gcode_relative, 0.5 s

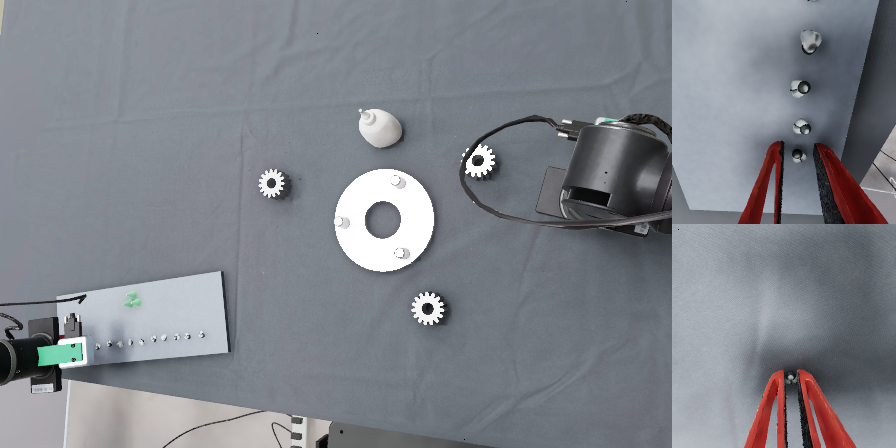R 368 -239 12, 0 0 -100, -26 -97 0, 8. L 156 504 20, 0 0 -100, -99 -16 0, 20. Camera 298 -197 703, 8 36 -93, 3 -93 -36

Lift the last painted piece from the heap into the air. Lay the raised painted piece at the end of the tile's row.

T1 G91 G1 X-2.4 Y4.1 Z24.2 A0.8 B-0.4 C0.3 S0.0
T2 G91 G1 X8.2 Y-29.6 Z27.6 A-7.6 B2.9 C-3.0 S19.8
